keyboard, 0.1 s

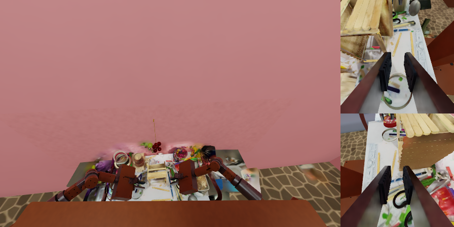R 21 771 257, -69 72 0, 4 3 100, 18. L -161 774 236, 72 70 5, 9 -2 -100, 19. Base. Camera 871, 0 66 75, 100 -1 0

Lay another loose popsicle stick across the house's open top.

R> d1 f6 s5 e1 x1 L> d2 f5 s2 x1
